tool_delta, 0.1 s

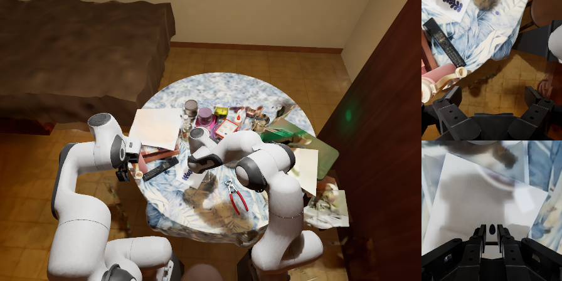R -66 1221 641, 0 100 0, 99 0 -11, 17. L -347 893 444, 0 100 -4, 3 -4 -100, 85. Camera 1250, 0 83 56, 100 0 0

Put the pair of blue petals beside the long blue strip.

R493502484500500501507 L500500500
